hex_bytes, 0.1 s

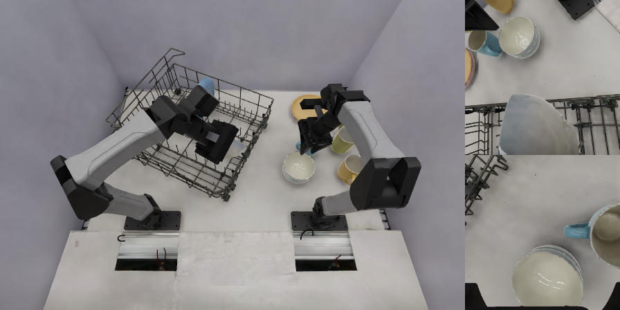R 268 695 401, -28 95 11, 94 24 25, 44. L -39 606 377, 60 80 4, -47 40 -79, 61. Camera 855, 0 87 49, 100 0 0

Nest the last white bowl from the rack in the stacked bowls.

81779F7F384480981C69180D7FF7FF80580B8536E8
